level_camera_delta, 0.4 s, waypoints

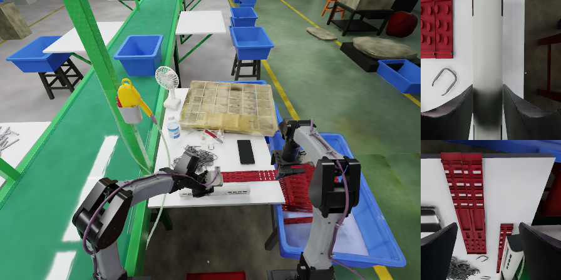R 280 715 492, 8 100 0, 3 -1 -100, 74. L -11 764 424, 73 67 15, 3 18 -98, 32. Camera 816, -1 73 69, 100 1 0

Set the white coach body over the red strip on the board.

R500500500500500500501 L500512501500499500468
